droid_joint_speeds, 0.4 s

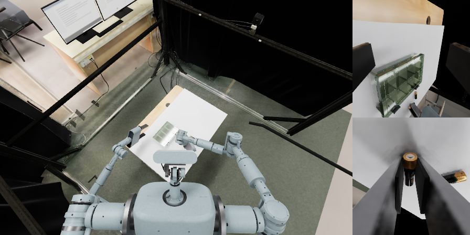R joints 12 97 0 -57 38 93 -51, 488 -137 17, 24 -40 -89, 86 52 0, 13. L joints -130 -75 115 -115 -16 49 -84, 562 260 129, 67 -45 -59, 48 -34 81, 87. Camera 61 -11 1350, 45 1 -89, 2 -100 -1

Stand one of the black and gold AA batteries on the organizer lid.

[0.00, -0.06, 0.07, -0.12, -0.03, 0.05, 0.01, 0.97, 0.00, 0.00, 0.00, 0.00, 0.00, 0.00, 0.00, 0.00]
